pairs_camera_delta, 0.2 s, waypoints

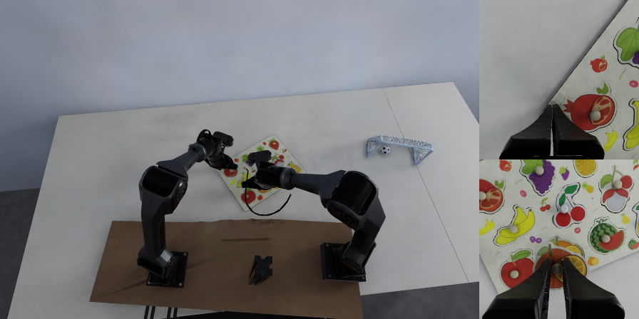R 86 82 975, -1 17 99, 98 -19 4, 11. L -80 27 1063, 6 35 94, 92 35 -19, 0. Camera 976, -1 -46 -89

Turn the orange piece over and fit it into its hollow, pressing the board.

R: position x=+3 y=+5 z=+15 rotation rx=-0.4 ry=-0.1 rz=+0.0 grip=-11 | L: position x=-5 y=+13 z=+7 rotation rx=-1.9 ry=-0.5 rz=+0.3
